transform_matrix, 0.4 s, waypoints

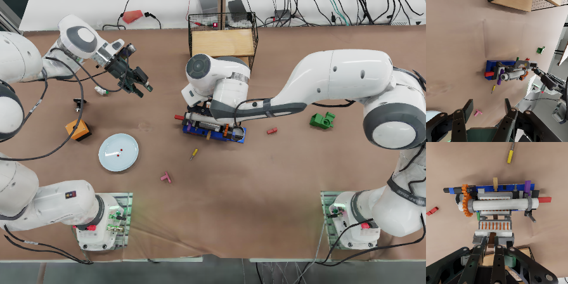R 425 43 204, 25 -8 -97, 26 97 -2, 15. L 458 323 219, -38 -60 -70, 1 -76 65, 60. Camera -57 34 1055, 33 2 -94, -1 -100 -2
right matrix: -0.933 0.262 0.246 0.425 0.248 0.965 -0.085 0.043 -0.260 -0.018 -0.965 0.204; gripper: 0.015
left matrix: 0.924 0.013 -0.382 0.458 -0.239 -0.761 -0.603 0.323 -0.298 0.648 -0.701 0.219; gripper: 0.060

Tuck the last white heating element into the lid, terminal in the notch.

right matrix: -0.957 0.260 0.131 0.433 0.252 0.965 -0.074 0.042 -0.146 -0.038 -0.989 0.201; gripper: 0.000
left matrix: 0.924 0.010 -0.383 0.458 -0.242 -0.760 -0.603 0.323 -0.297 0.650 -0.700 0.219
